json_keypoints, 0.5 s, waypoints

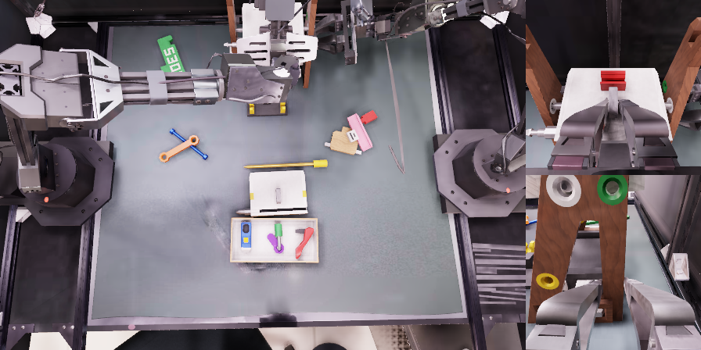R 332 -92 59, 0 98 -20, 100 0 -1, 20. L 284 -2 170, 85 1 -53, 1 -100 -1, 10. Camera -160 30 802, 21 0 -98, -2 -100 0
{"right": {"points": [331.5, -209.3, 83.7, 311.8, -91.7, 59.5, 351.6, -91.9, 59.2]}, "left": {"points": [182.3, -3.2, 233.7, 284.0, -16.9, 169.6, 283.8, 12.9, 169.9]}}

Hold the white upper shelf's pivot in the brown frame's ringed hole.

{"right": {"points": [330.0, -196.0, 85.9, 320.9, -78.3, 62.1, 340.9, -78.5, 61.9]}, "left": {"points": [183.6, -2.6, 233.1, 285.1, -10.9, 168.9, 284.9, 9.1, 169.1]}}
